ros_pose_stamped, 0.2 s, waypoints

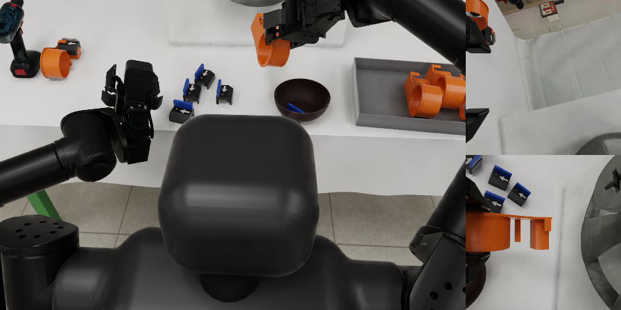R 588 -75 183, 56 35 -75, 24 -94 -26, 47. L 563 259 112, 96 25 6, 26 -93 -26, 69. Camera -216 -22 685, 68 5 -74, 5 -100 -2
right_pose: {position: {x: 0.5883, y: -0.0749, z: 0.1834}, orientation: {x: -0.932, y: -0.072, z: -0.314, w: 0.164}}
right_gripper: {position: 0.0471}
left_pose: {position: {x: 0.5635, y: 0.2593, z: 0.1118}, orientation: {x: -0.684, y: 0.002, z: -0.705, w: 0.188}}
left_gripper: {position: 0.0691}

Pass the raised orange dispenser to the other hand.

right_pose: {position: {x: 0.5880, y: -0.0404, z: 0.1821}, orientation: {x: -0.922, y: -0.091, z: -0.328, w: 0.182}}
right_gripper: {position: 0.0015}
left_pose: {position: {x: 0.5569, y: 0.2209, z: 0.1100}, orientation: {x: -0.672, y: 0.003, z: -0.712, w: 0.203}}
left_gripper: {position: 0.0687}
